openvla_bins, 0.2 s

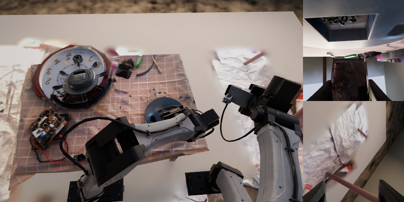R 371 -17 600, 30 -28 91, 24 -90 -36, 58. L 69 38 674, -32 -36 88, -92 34 -20, 40. Camera 702, -2 -47 -88

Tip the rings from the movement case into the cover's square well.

128 128 128 128 128 128 151 122 126 120 103 136 116 0
